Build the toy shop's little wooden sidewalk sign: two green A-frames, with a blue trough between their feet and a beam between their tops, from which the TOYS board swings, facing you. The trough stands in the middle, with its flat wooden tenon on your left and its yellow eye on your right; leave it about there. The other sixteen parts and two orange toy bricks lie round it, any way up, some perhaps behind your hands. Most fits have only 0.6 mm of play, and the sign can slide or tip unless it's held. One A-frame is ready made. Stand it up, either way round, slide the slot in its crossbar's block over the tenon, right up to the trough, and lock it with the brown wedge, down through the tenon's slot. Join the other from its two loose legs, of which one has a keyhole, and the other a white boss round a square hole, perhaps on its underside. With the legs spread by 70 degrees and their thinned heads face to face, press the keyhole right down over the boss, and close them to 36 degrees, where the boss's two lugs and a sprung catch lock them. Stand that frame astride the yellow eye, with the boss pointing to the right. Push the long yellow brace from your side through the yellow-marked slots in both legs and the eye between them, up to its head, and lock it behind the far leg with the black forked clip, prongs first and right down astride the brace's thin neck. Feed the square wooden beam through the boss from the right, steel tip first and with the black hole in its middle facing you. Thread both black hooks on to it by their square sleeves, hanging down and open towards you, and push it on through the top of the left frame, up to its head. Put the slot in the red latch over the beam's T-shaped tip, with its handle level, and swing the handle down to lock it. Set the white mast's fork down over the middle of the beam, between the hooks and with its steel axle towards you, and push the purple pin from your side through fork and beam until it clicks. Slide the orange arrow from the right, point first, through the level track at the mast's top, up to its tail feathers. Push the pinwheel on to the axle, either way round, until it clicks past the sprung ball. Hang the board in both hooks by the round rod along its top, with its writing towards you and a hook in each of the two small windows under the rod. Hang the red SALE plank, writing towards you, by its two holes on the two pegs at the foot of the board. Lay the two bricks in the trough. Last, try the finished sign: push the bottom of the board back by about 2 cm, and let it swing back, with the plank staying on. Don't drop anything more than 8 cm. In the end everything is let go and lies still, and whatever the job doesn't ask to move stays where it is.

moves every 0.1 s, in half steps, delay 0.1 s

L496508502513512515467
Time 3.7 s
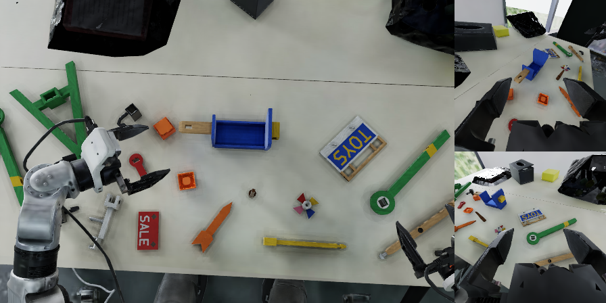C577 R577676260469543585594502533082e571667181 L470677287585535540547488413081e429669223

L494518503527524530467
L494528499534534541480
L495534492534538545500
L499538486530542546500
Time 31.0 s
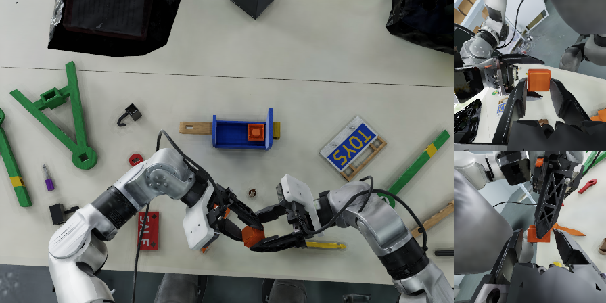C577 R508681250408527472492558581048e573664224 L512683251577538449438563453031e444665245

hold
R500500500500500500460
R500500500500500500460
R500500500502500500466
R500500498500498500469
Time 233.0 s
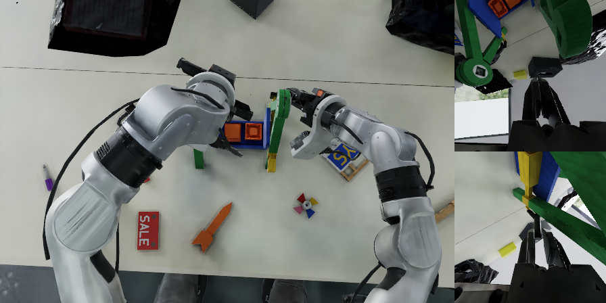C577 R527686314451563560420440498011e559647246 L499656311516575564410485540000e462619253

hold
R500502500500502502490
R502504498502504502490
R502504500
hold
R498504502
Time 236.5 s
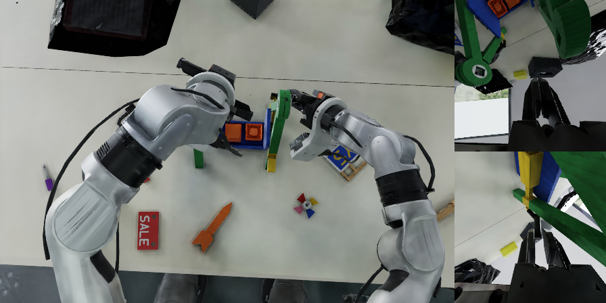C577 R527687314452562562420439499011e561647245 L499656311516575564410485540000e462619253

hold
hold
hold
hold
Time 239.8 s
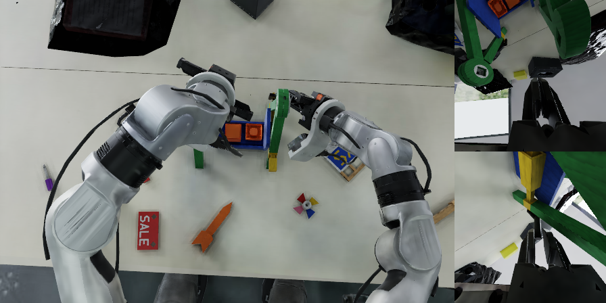C577 R527689314450560562422437499011e560649245 L499656311516575564410485540000e462619253

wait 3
R504492498498502498490
R507482493496502496490
R505482493
R502482498
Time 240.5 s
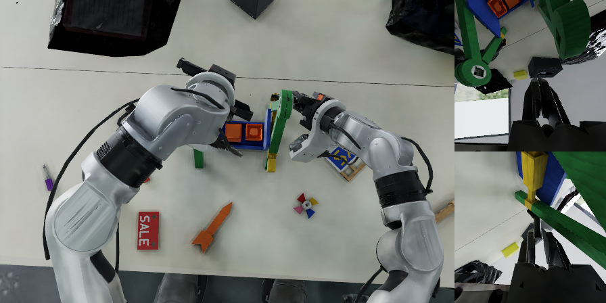C577 R528688314452563562421439501011e561648245 L499656311516575564410485540000e462619253

R498486502
R498486502
R498486504
R498486504
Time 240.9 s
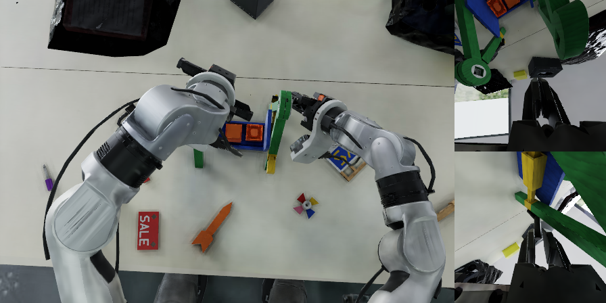C577 R528688313453564561420440501011e561648245 L499656311516575564410485540000e462619253

R498488504
R498492502
R498496500
hold
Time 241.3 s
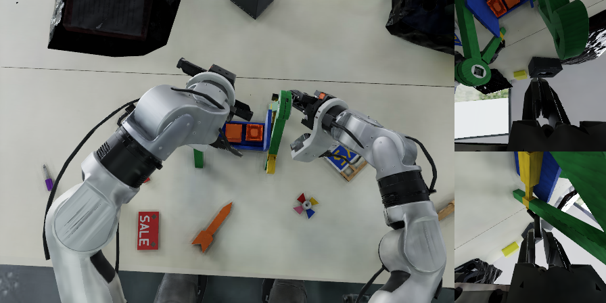C577 R528687313452563562421439501011e561647245 L499656311516575564410485540000e462619253

hold
hold
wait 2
R500500502502502500490
R500496504504506498490
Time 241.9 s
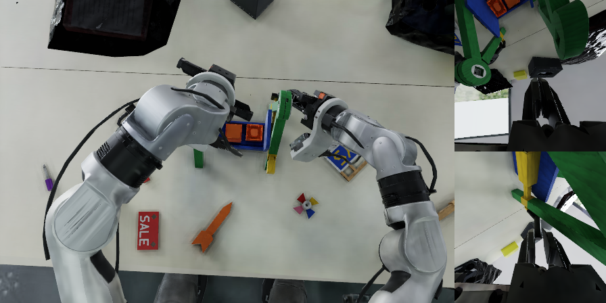C577 R528686314452562562421439500011e561648244 L499656311516575564410485540000e462619253

R498496504504506498490
R498494502
hold
hold
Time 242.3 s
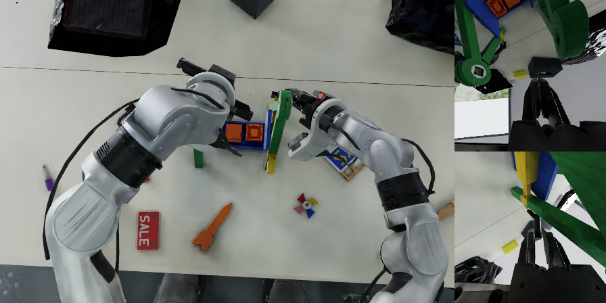C577 R528686314454562564420439501011e562648244 L499656311516575564410485540000e462619253

hold
hold
R502502500500498502490
R502504500498498504490
R504506500
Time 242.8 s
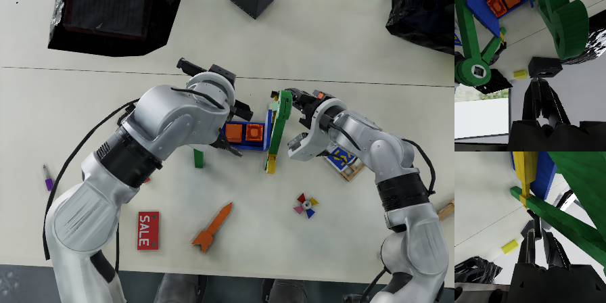C577 R528686314453561564421438501011e562648244 L499656311516575564410485540000e462619253

R502508500
R500510500
R500516502
R500520502
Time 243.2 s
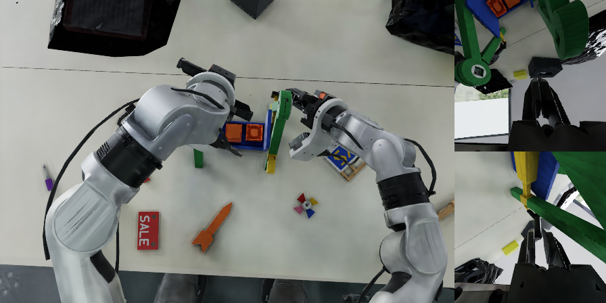C577 R528686314452560564422437501011e562648244 L499656311516575564410485540000e462619253

R502522502
R502518500
R504516500
R504516498
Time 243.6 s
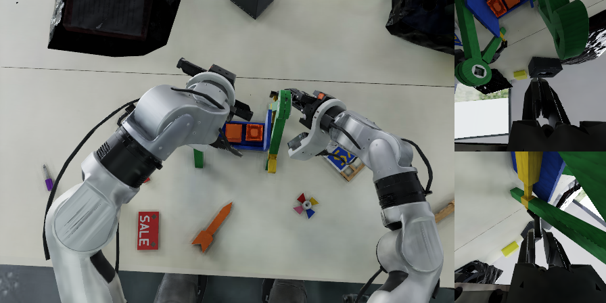C577 R527688315451559564423436500011e561649244 L499656311516575564410485540000e462619253

R504516496
R502514496
R502514496
R504516496495500494490
R501514494
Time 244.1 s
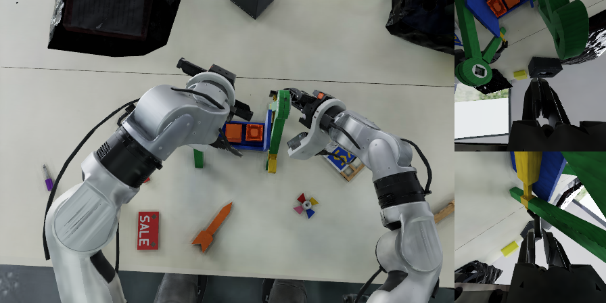C577 R527688315451559564423436500011e561649245 L499656311516575564410485540000e462619253

R501512494
R501506492
R501498492
R503492490
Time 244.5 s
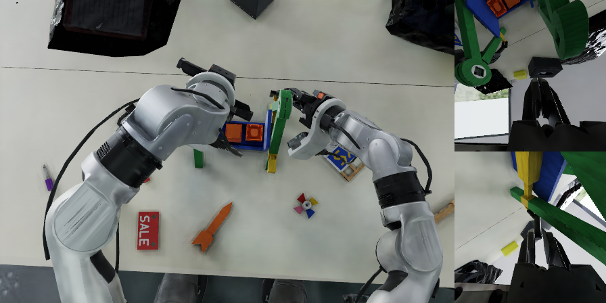C577 R528688315452559564422437500011e561649244 L499656311516575564410485540000e462619253

R501486490
R497484494
R496488498
R496488500
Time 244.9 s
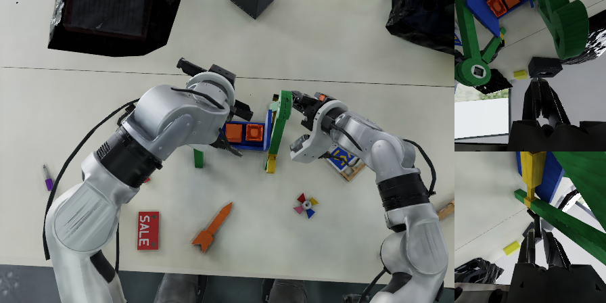C577 R529688313454563563420440502011e562648244 L499656311516575564410485540000e462619253

R496488502503500506490
R496488502
R496488502
R496490502
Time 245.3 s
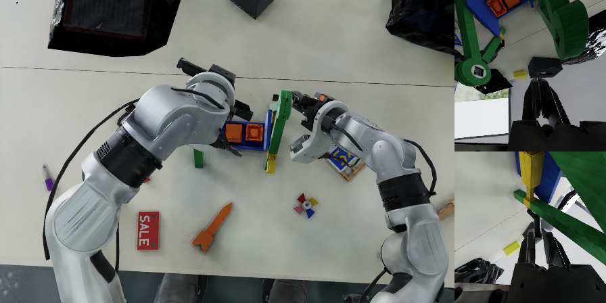C577 R528687313453562563421439502011e562648244 L499656311516575564410485540000e462619253

R498494502
R498496502
hold
hold
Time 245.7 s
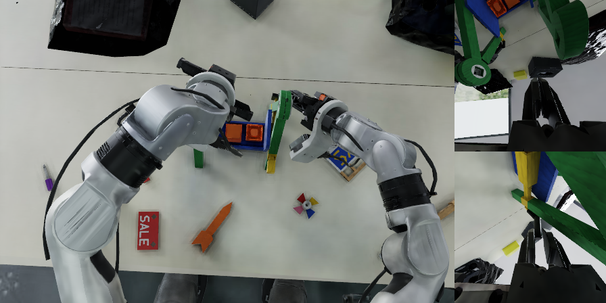C577 R528686313453561563422438502011e562648244 L499656311516575564410485540000e462619253

hold
R498500498502500498490
hold
R498502496
R500506498
R502510498
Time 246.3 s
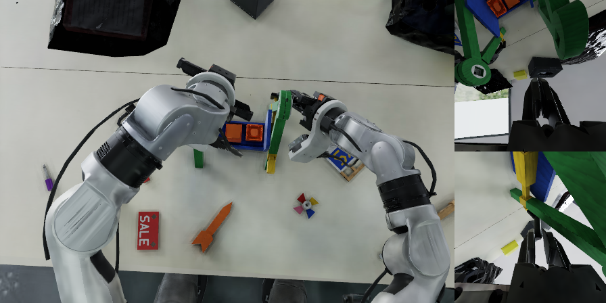C577 R527686313453561564422438501011e563648243 L499656311516575564410485540000e462619253

R500514500
R502518500
R502522500
R506522499
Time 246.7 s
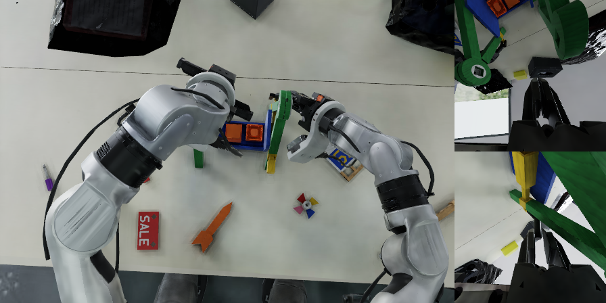C577 R527687313452560564422437501011e562649243 L499656311516575564410485540000e462619253

R504516500
R504514498
R504514496497500494490
R504514496497500494490
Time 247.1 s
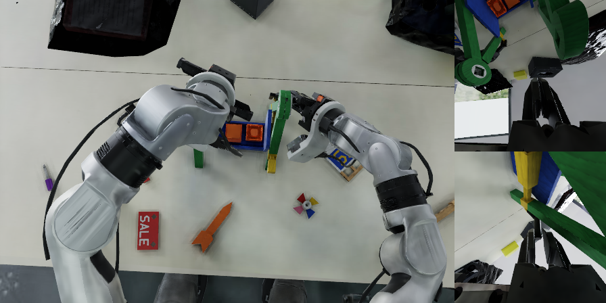C577 R527688314452559565423437500011e562650244 L499656311516575564410485540000e462619253

R504514496497500494490
R504514496495500494490
R504512496
R504512496
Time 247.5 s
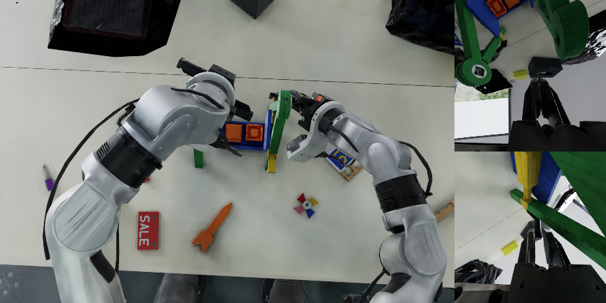C577 R527688314452559565422437500011e562650244 L499656311516575564410485540000e462619253

R501510494
R502510496
R500500500500500500490
R500500500
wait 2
R502494498
R504484496496500498490
R504484496
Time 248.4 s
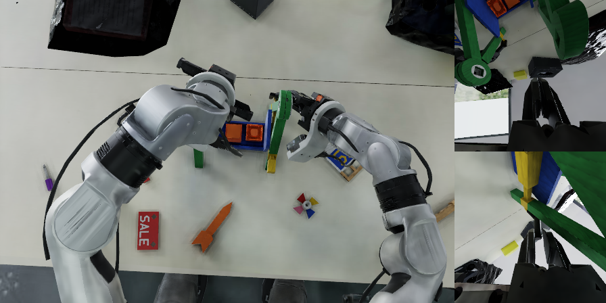C577 R527688314453561564421438500011e562649244 L499656311516575564410485540000e462619253

R502486500
R499482506
R499482506
R497482506
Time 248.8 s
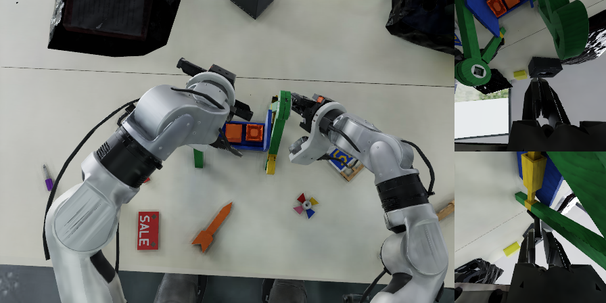C577 R528688313454564562420440502011e562649244 L499656311516575564410485540000e462619253

R499482506
R499484506
R497486506
R496490504
R498494502
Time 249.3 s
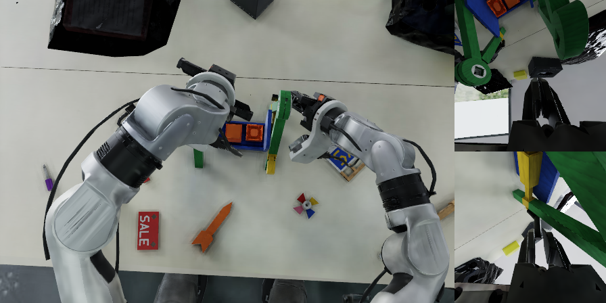C577 R528687313454562563421439502011e562648244 L499656311516575564410485540000e462619253

hold
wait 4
R502502504500502498490
R503500508500504498490
R503500506
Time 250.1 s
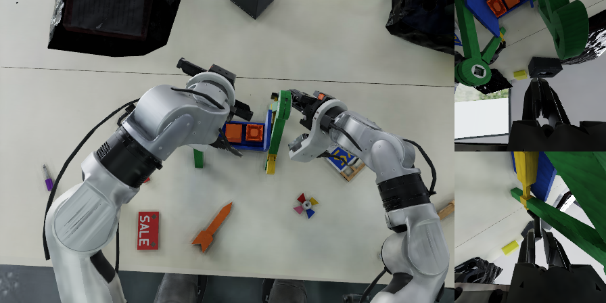C577 R528686314454562564421439502011e562648244 L499656311516575564410485540000e462619253

R502500504
hold
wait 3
R502502500498500502490
R504504498496498504490
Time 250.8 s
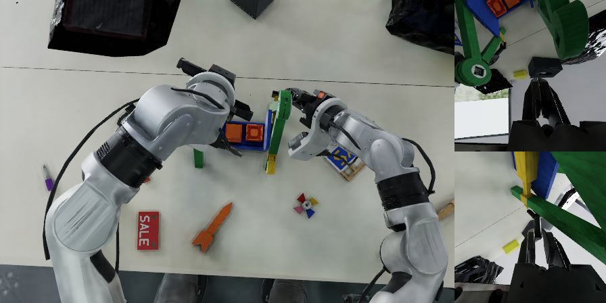C577 R528686314455562564421439503011e562648244 L499656311516575564410485540000e462619253

R502504498
R500506498
R500508498
R500508498
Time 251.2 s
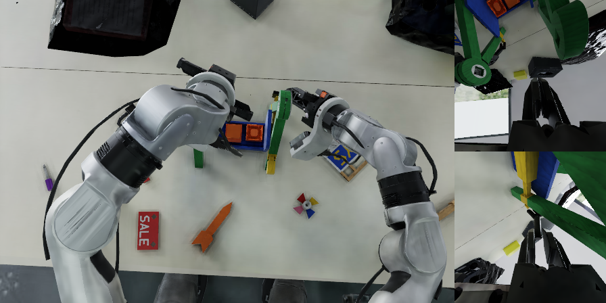C577 R528686314453561563422437503011e561648244 L499656311516575564410485540000e462619253

R502514498
R500518500
R502522500
R504524500
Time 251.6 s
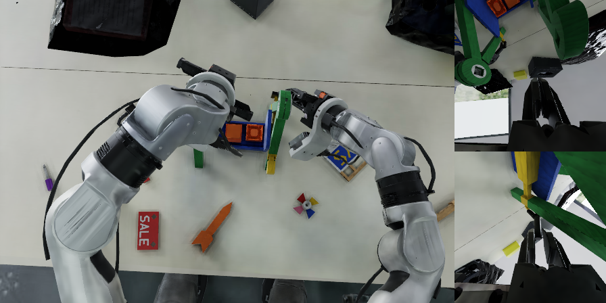C577 R528687314452561563422437502011e561648245 L499656311516575564410485540000e462619253

R504520498
R504518498
R506518495
R506518495
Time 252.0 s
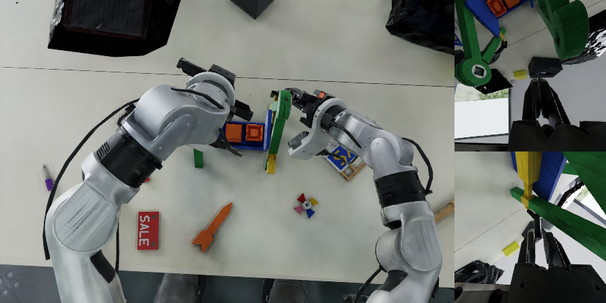C577 R528688315452560564423436502011e561649245 L499656311516575564410485540000e462619253

R503516494
R503516494495500494490
R503516494
R503516494
R500500500500500500490
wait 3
R502494498
R502486496498498502490
R503488490498494502490
